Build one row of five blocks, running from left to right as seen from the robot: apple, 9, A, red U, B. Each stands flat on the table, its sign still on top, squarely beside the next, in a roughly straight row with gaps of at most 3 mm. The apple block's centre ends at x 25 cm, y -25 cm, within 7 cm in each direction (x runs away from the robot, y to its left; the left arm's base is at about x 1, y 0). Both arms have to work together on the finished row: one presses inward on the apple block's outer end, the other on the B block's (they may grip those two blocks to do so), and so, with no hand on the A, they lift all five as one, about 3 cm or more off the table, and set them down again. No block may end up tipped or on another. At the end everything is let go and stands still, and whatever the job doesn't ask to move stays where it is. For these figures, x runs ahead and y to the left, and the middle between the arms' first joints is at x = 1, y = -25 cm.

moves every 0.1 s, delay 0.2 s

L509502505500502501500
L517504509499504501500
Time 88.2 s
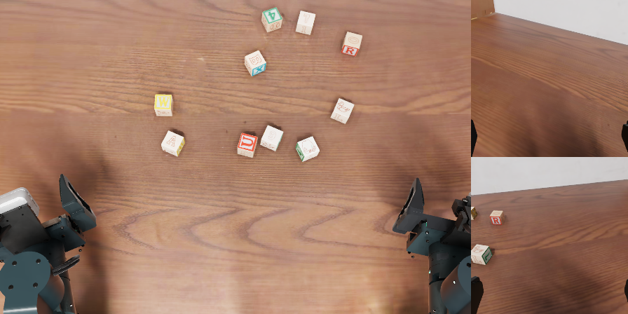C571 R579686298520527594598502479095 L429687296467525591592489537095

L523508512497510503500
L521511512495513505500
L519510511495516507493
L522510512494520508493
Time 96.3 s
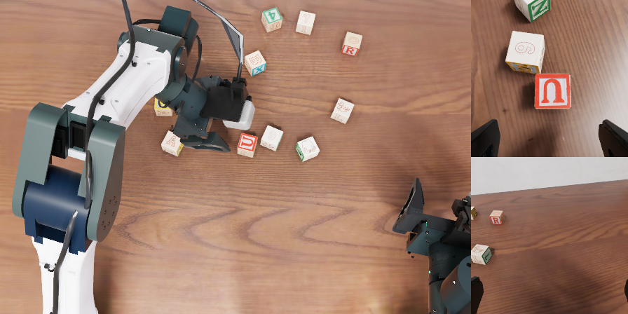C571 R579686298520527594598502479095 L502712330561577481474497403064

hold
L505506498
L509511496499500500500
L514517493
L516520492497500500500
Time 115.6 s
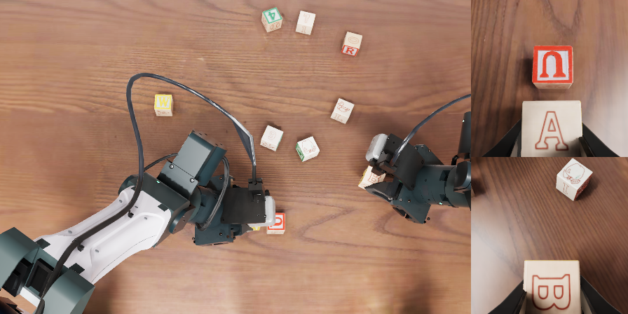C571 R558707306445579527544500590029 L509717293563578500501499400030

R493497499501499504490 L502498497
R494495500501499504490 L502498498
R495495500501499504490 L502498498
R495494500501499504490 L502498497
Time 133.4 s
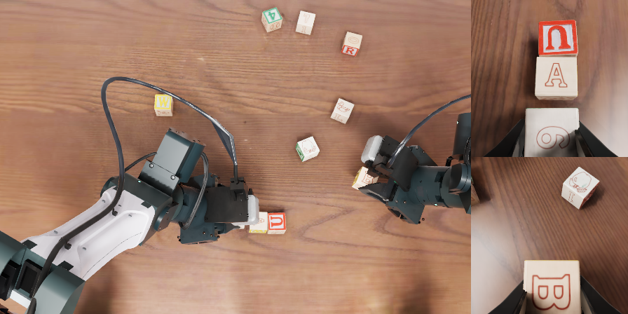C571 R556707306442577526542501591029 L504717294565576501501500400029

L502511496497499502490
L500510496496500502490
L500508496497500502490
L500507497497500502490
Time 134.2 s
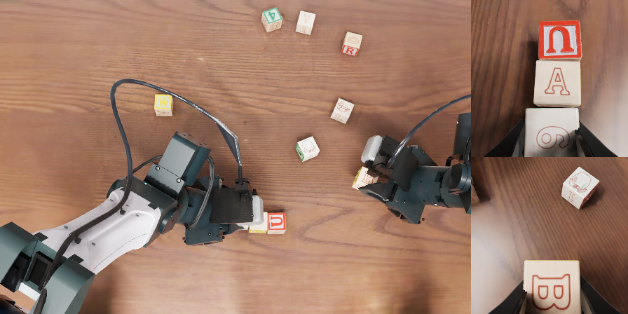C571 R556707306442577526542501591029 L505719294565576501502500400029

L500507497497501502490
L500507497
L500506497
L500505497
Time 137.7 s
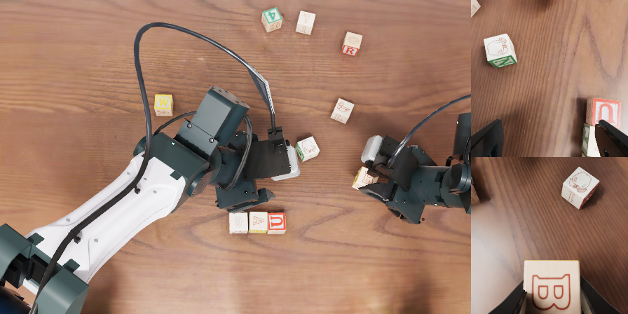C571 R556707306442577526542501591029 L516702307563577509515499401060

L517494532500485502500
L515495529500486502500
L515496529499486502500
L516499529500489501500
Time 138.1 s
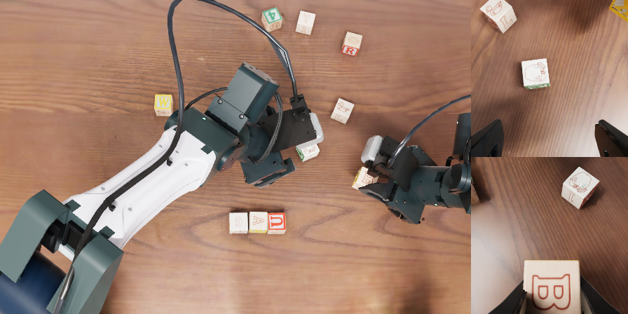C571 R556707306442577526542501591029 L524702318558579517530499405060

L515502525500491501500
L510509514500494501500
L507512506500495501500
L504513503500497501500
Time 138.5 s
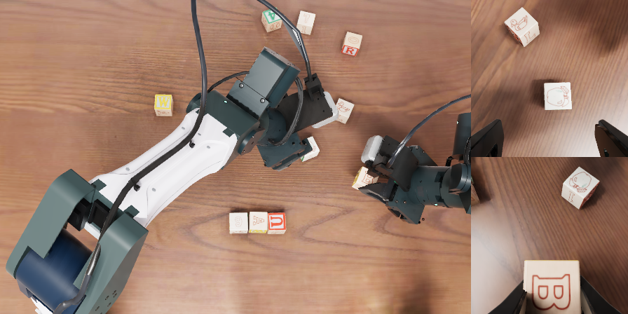C571 R556707306442577526542501591029 L529703326555581521538498408060

L501512501
L499514500
L498514498
L496517495498498502500
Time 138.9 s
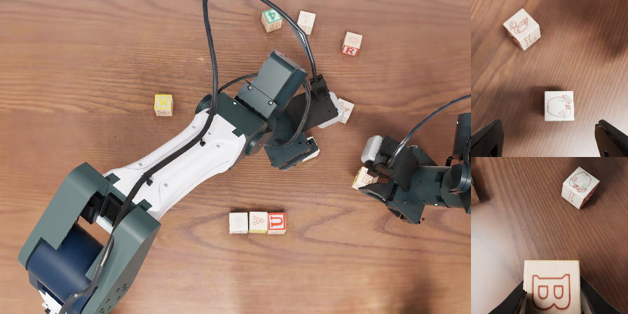C571 R556707306442577526542501591029 L531705327555580523539499408060

L495519494497498503500
L495519494498498502500
L496516495498498502500
L495513496498498502500
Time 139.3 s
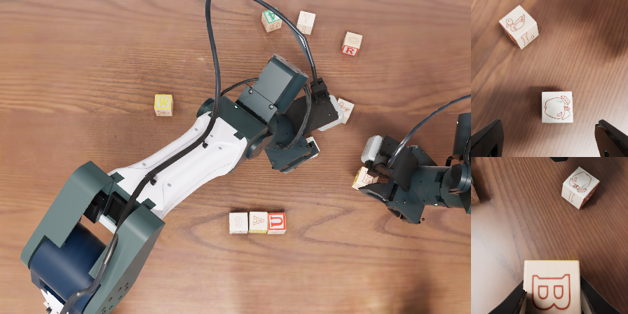C571 R556707306442577526542501591029 L531707326555580522539499408060

L496510498499498502500
L496509498499498502500
L496510498499498502500
L496509498499498502500
L495509498499498502500
L495509498
L495509498
L495509498
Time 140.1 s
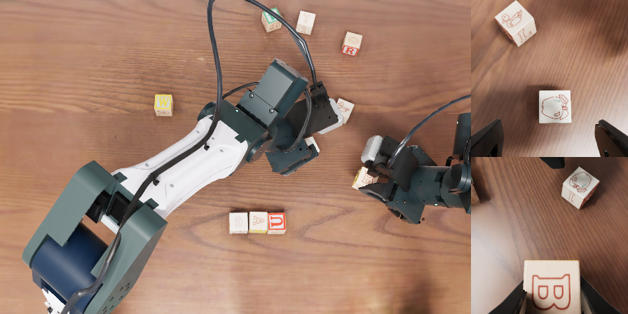C571 R556707306442577526542501591029 L531708325555581523540499408060

L496509498
L497507499
L498506499
L498506499
L498506499
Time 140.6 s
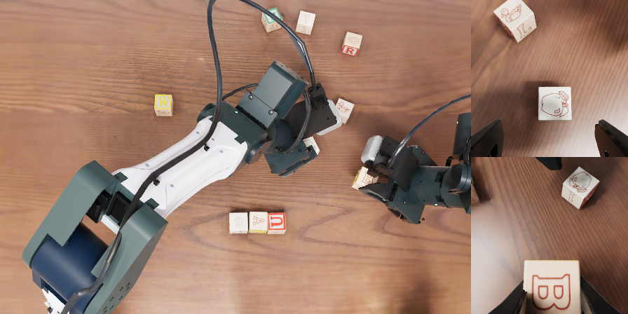C571 R556707306442577526542501591029 L531709325554581523540499409060

L498506499
L497506499
L498505499
L498503499
L499502500
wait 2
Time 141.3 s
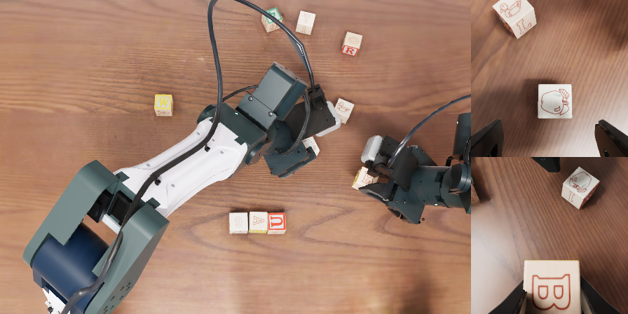C571 R556707306442577526542501591029 L530710325553581523541499409060

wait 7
R499500499 L503506500500500499500
R498501499 L507513501501500498500
R498501499 L509522500500501497500
R497501498499499500490 L510528498499501497500
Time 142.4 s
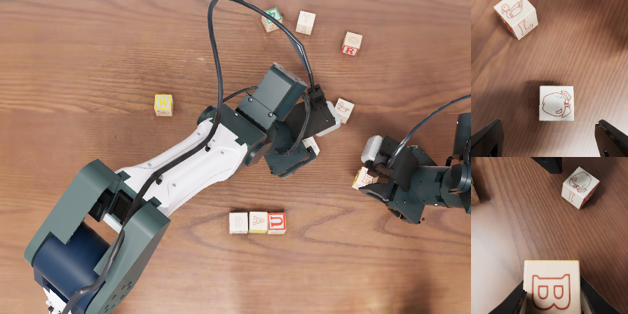C571 R556707306442577526542501591029 L531711326554581524541499409060

R496501497 L508526497499501497500
R495501497 L508521496498501496500
R495500497500498500490 L507514496498501497500
R496501497 L506509496498501498500
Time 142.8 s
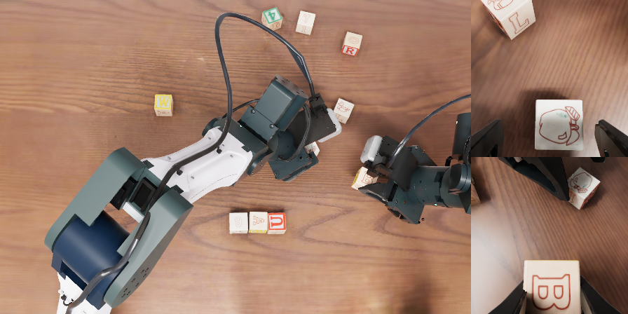C571 R555707306442577526542501591029 L534720327556578526541500409060

R496501497 L505505495498502498460
R495500496 L505501496499502498460
R495500496 L504500496499502498471
R495500496500498500490 L503500496499502499481
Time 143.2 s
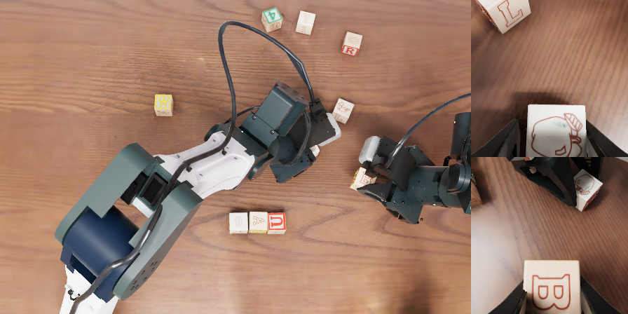C571 R555707306442577525541501591029 L534723327557578526542499409034

R495497496501498500490 L503500496498502499481
R495494497503498500490 L503500496498501499481
R496493498504498499490 L505485499500502498490
R496493498504498499490 L507470501501502497490
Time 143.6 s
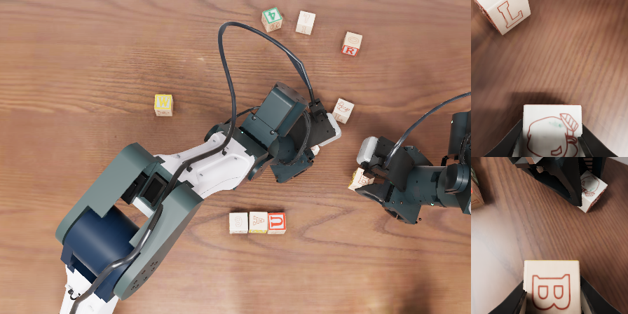C571 R554707306441577525540501592029 L535723327558578526542499409029

R496495497503498500490 L509458503502502496490
R496497497 L500449500504503495490
R495498496 L493440499506504493490
R495498496 L490439498506505493490
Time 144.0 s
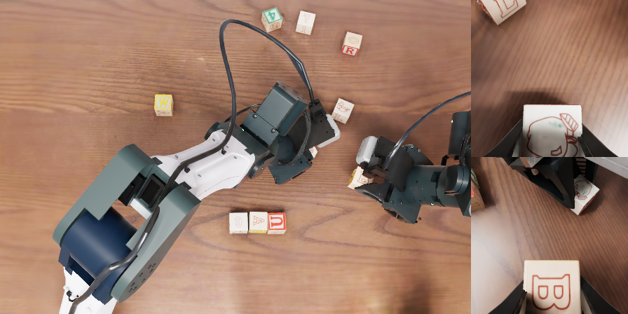C571 R553706306442577526539499592029 L533722325555580523542497409029

R495498495 L479457490504508495490
R495498495 L470476483503510497490
R495499495 L465487476502513498490
R496499495 L476486482503512497490
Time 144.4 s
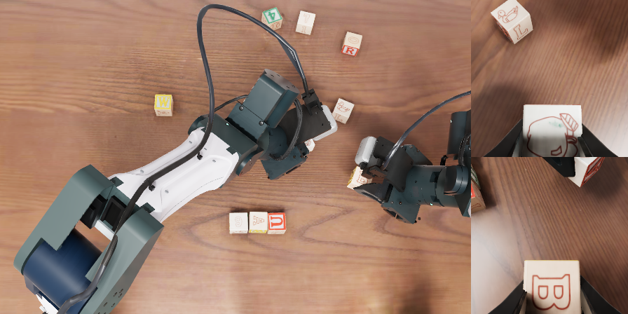C571 R553706306441577526539498592029 L529710323559578524540498408029

R488501490499494500490 L479482482504513496490
R481503485498489500490 L476481478504515496490
R476504483498486501490 L470482474504516496490
R476502486500485501490 L470482475505517495490
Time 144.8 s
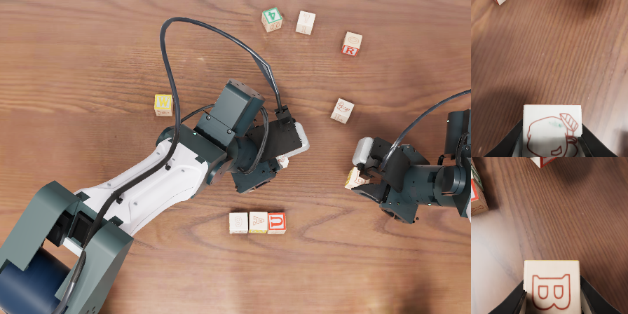C571 R551706305441577524536498593029 L518711316559579517532497405029

R475501489501484501490 L471483474506517495490
R476499492501484501490 L474484476506517495490
R474497493502483501490 L474484476506517495490
R472496494504482502490 L473485476506517494490
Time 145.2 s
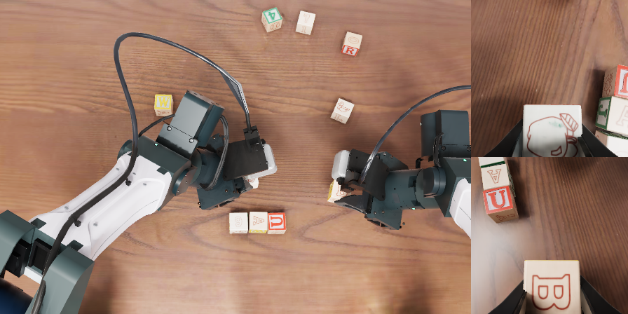C571 R545707301438577515523500597029 L508711308560579510523495403029

R474501490503485502490 L477486478506516494490
R477507487501488502490 L482487482507514494490
R483515485499493501490 L489489486507511494490
R488523484498496501490 L492491488506509494490
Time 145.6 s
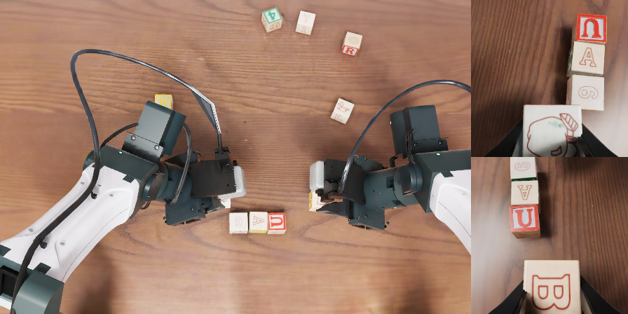C571 R536707297437577503505500600029 L496710300561579502510495401029

R493525483496499500490 L495494490505507495490
R496522485495500500490 L496496492504505495490
R497514489496501500490 L500499494503504495490
R498509491496501500490 L504500496503503495490
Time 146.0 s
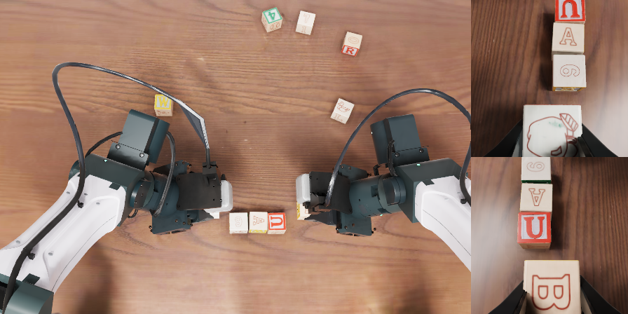C571 R533712295436577501500498600029 L492711296562578500504497400029

R499506492497500500490 L506501497502503496490
R499505493 L505499496501503496490
R499505493 L505500496500503497490
R499505493 L505501495499503497490
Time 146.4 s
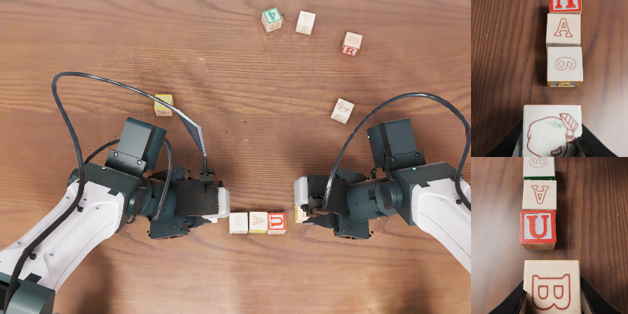C571 R532714294436577501500499600029 L492713295563578501503499400029

R499505493 L506503495499503497490
R499505493 L506504494499503497490
R499505494 L506503494499503497490
R499503496 L505500495499502497490
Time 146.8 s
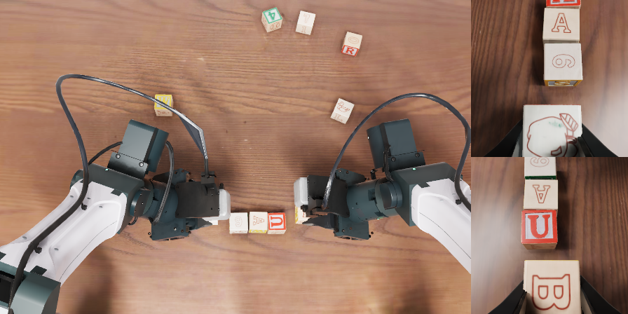C571 R532714294436577500500500600029 L492716294563578500503498400029

R499501498 L505497497499502497490
L505495497500502497490
L505494498500502497490
L504494498500501497490
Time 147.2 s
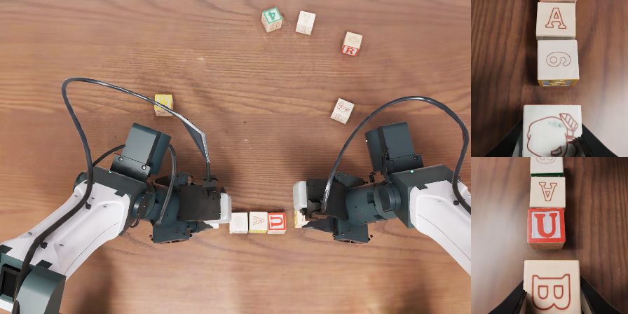C571 R532715293437577499500501600029 L493717293562578499502497400029

L504494499500501497490
L504494499500501497490
L504494499500501497490
L504494499500501497490
L504494499500501497490
L504494499500501497490
L504495499
L503495499
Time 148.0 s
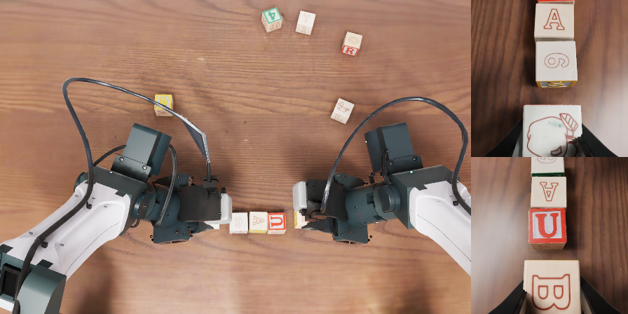C571 R532715293437577499500501600029 L493717293563578499501497400029

L502496500
L501496501
L501496501
L501497501
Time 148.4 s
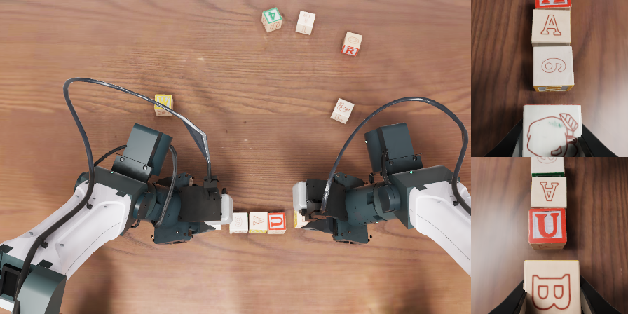C571 R532715293436577499500501600029 L494717293564577498501496400029

L500497501
L500497501
L501497501
L501497501
L500497501
L500497501
L500497501
L500497501
R499503500 L502502499
R497506499 L504508498500501500490
R498506498 L504508497
R498509497498501499490 L503511496
R497511498498502499490 L503513497
R497512497497502499490 L504514497
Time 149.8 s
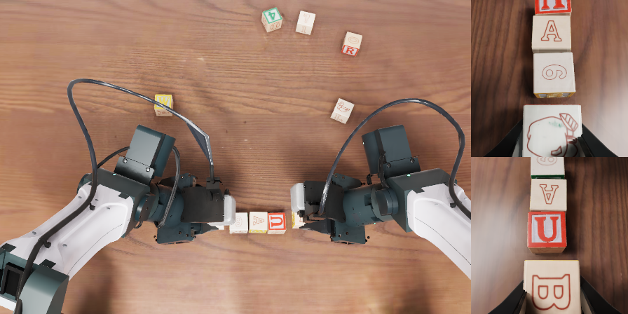C571 R531716293436577500499499600029 L495717293565576498499498400029

R499510497497502498490 L502512497497499501490
R500509498497502498490 L501511497
R499510498498502498490 L501512498498500501490
R500511498498502498490 L502512498
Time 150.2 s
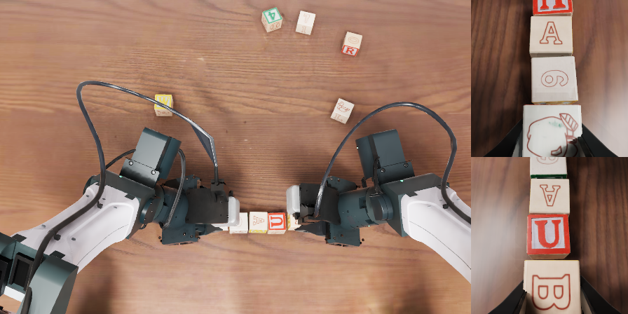C571 R529718292435576500500500600029 L497719293565576498499498400029

R500510498498502498490 L502511497
R501509499498502498490 L502510498
R501508499498501498490 L500508498
R501506499498501498490 L500507497
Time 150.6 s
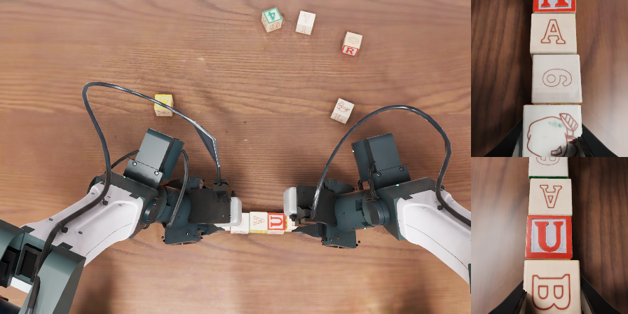C571 R529720292435576501501500600029 L497721293565576498499498400029

R501504499 L500506497
R501504499 L500506497
R501504500 L500506497
R501504500 L500505498
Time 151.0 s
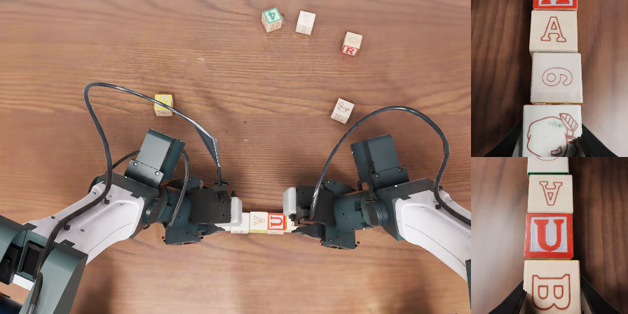C571 R529721292435576501502501600029 L498722293565576498499498400029

R501503500 L500505498
R501503500 L500504498
R501503500 L500504498
R501503500 L500504498
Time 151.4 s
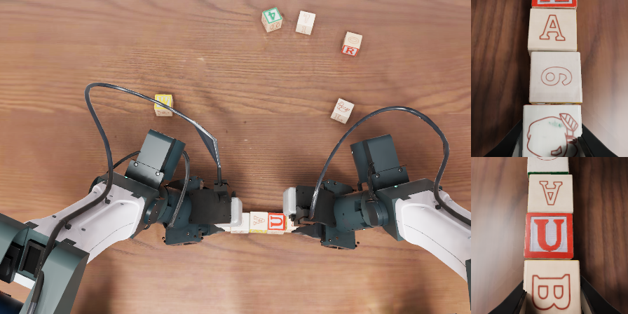C571 R529721292436576501502501600029 L498722293565576497499497400029

R501503500 L500503499
R501503500 L500503499
R501502500 L500502499
L500502499
L500502500
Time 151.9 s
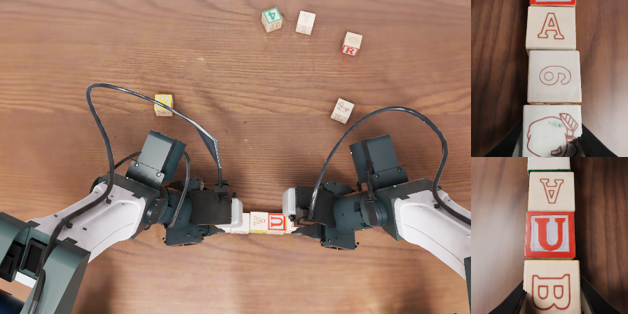C571 R529722292436577500502501600029 L498722293565576497499497400029

L500502500
L500502500
L500502500
L499502500
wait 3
R501501500 L498502499501499501490
R501501499500499499490 L497503498501499502490
R497498498499499501490 L500500497500500500490
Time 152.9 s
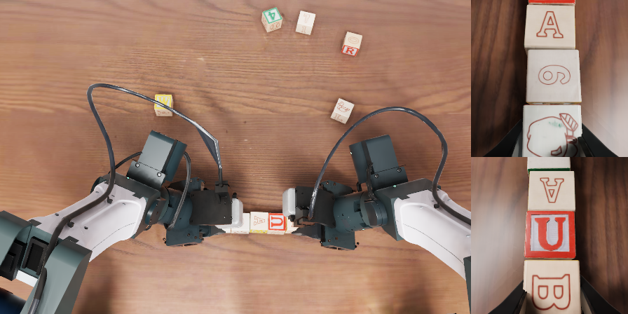C571 R529722292436577500502501600029 L498723293565576497499497400029

R493495498500498503490 L504497497500501498490
R490493497500497506490 L507494497500502496490
R488490497500496508490 L510491496500503495490
R488490497500496508490 L510491496500503495490
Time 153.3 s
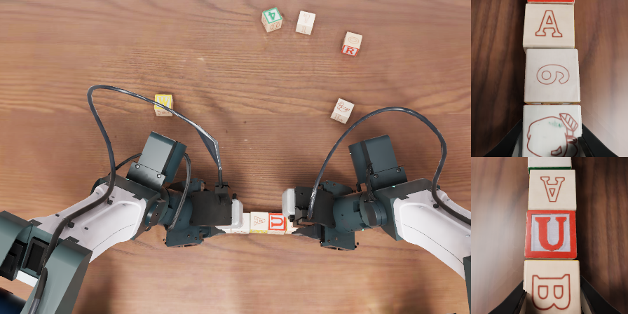C571 R529722291437577500502502600029 L498723293565576497499497400029

R488490497500496508490 L510491496500503495490
R488490497499496508490 L510491496500503495490
R488490497499496508490 L510491496500503495490
R488490497500496508490 L510491496500503495490
R488489497500496508490 L510491496500503495490
R488489497500496508490 L509491496500503495490
R488489497500496508490 L509491496500503495490
R485481501502496509490 L512483500502504493490
R483473505504496511490 L515474504504504491490
R483465508505496511490 L516465506505504491490
R482456511507496511490 L518457509507504490490
R483453512508496511490 L518454511507504490490
R483454511508496511490 L517455510507504490490
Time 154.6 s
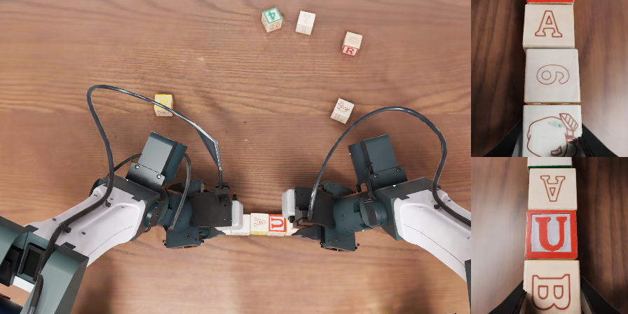C571 R529721291437578499502503600029 L498721292565576497499497400029

R483455509507496512490 L517456508506504490490
R483455508506496512490 L516456507505504490490
R483456508506495512490 L516457506505504490490
R483458507506495512490 L516459506505504490490
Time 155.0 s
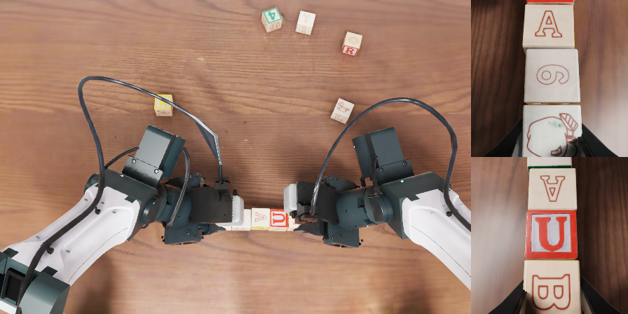C571 R529714291437578500502502600029 L498715292565576498499498400029

R483462507507496512490 L516463506505504490490
R484465507507496512490 L516466506505504490490
R484468506506496512490 L516470505505504490490
R484470506505495511490 L516472505504504490490
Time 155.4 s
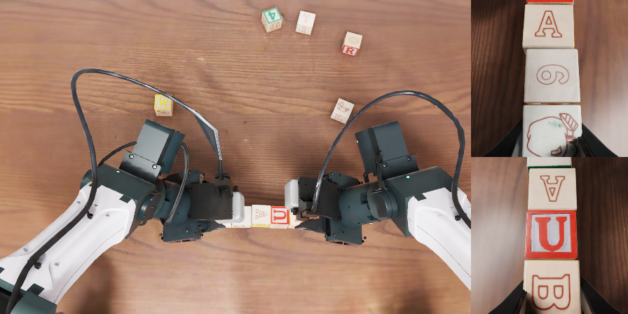C571 R529710291437578500502501600029 L498710293564576498499498400029

R484471506505495512490 L516473505504504490490
R483472506506496512490 L516473505504504490490
R483473506506496512490 L516474505504504490490
R483473506506496512490 L516474505504504490490
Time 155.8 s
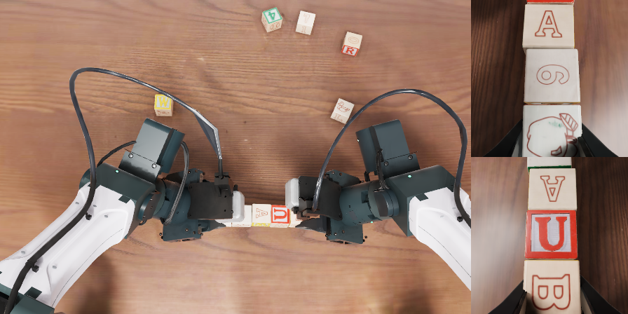C571 R529709292437578500502501600029 L498710293565576499499499400029

R483473506506495512490 L516473505504504490490
R483473506506495512490 L516474505504504490490
R484480502503495511490 L515482502502504491490
R486489498500496510490 L514490500499504492490
R486498495499496510490 L512500497498504493490
R487506493497496510490 L511508494497504494490
R487502491497496510490 L511504493497504493490
R486503491497496510490 L511505493497504493490
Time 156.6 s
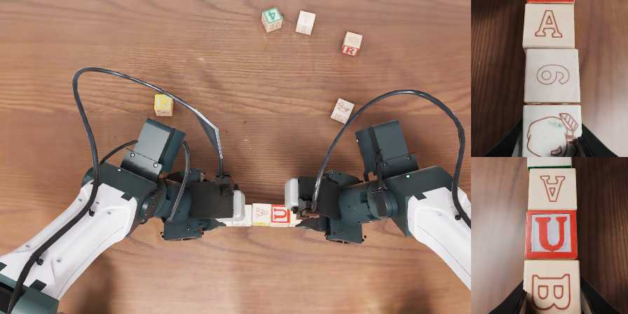C571 R529711292438578501502501600029 L498712293564577498499498400029

R486503494499496510490 L511505495499504493490
R486501494499496510490 L511503495499504493490
R486499493498496510490 L511501495499504493490
R486499494499496510490 L511501495499504493490
